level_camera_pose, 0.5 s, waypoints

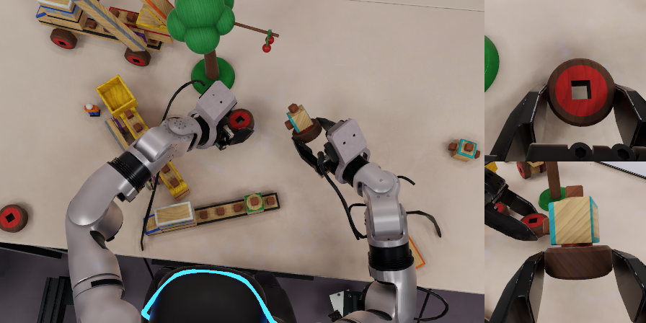R 117 806 279, -60 37 71, 77 3 64, 51. L -5 870 322, 64 65 40, 64 -17 -75, 51. Camera 917, 0 96 27, 100 0 0
R529702320440537571577503564051 L499718330564565540564483425051

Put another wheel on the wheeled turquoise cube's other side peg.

R529702320440537571577503564011 L506706322587537534549450428011
